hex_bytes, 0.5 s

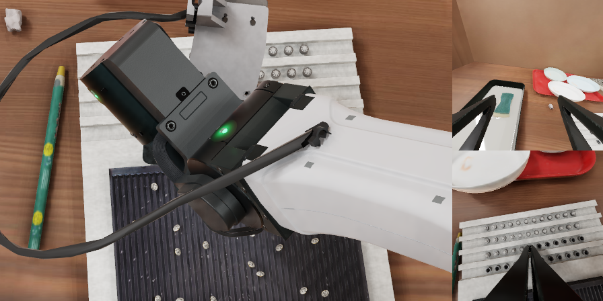R 40 694 282, 4 82 57, 100 1 -8, 5. L -254 552 242, -3 9 100, 99 -11 4, 95. Camera 730, 7 94 33, 100 -7 0

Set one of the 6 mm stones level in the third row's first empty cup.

8067FD7FE7F57FB803FE6800800800800800800000
